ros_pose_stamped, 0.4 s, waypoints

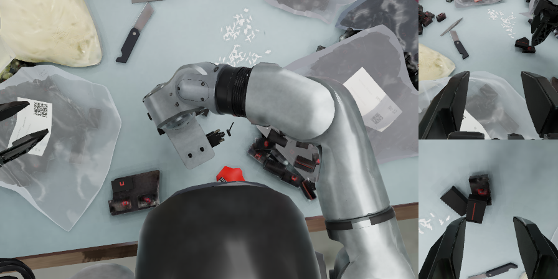R 257 57 64, 12 -2 -99, -35 93 -6, 43. L 249 272 160, 47 -79 -39, -85 -52 2, 48. Camera 109 18 698, 16 -1 -99, -9 -100 0
right_pose: {position: {x: 0.2574, y: 0.0570, z: 0.0641}, orientation: {x: -0.182, y: 0.981, z: -0.020, w: 0.059}}
right_gripper: {position: 0.0425}
left_pose: {position: {x: 0.2495, y: 0.2720, z: 0.1599}, orientation: {x: 0.732, y: -0.402, z: 0.475, w: 0.278}}
left_gripper: {position: 0.0482}

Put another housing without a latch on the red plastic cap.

right_pose: {position: {x: 0.2760, y: 0.0496, z: 0.0561}, orientation: {x: -0.188, y: 0.978, z: -0.019, w: 0.084}}
right_gripper: {position: 0.0423}
left_pose: {position: {x: 0.2493, y: 0.2720, z: 0.1598}, orientation: {x: 0.732, y: -0.402, z: 0.476, w: 0.278}}
left_gripper: {position: 0.0491}
